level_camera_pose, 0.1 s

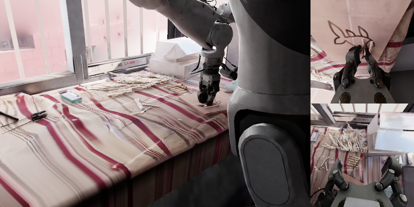R 168 173 1128, -63 56 54, 66 3 75, 121. L 199 374 872, 0 100 0, 45 0 -89, 11. Camera 397, 0 40 92, 100 -1 0
R542543532437556554566503575121 L550593468500600500545500411011

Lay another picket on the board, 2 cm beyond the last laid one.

L549590468500600500546500411011
